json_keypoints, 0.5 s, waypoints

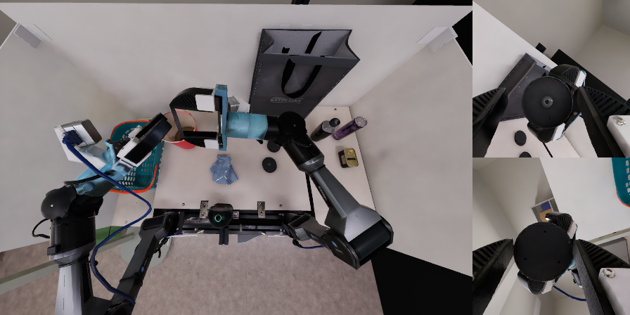R 276 102 419, 7 100 4, -38 6 -92, 73. L 266 140 431, 71 -70 12, -59 -49 64, 85. Camera 110 -25 690, 28 0 -96, 1 -100 0
{"right": {"points": [267.9, -17.7, 414.5, 293.6, 99.1, 462.0, 258.1, 104.7, 375.7]}, "left": {"points": [181.2, 223.8, 416.1, 235.2, 114.8, 464.5, 297.2, 165.9, 397.1]}}

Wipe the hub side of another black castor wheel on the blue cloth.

{"right": {"points": [264.8, -38.9, 394.4, 279.2, 82.3, 424.7, 258.4, 79.5, 352.5]}, "left": {"points": [192.4, 226.8, 414.2, 258.4, 126.7, 440.1, 289.4, 151.9, 408.5]}}
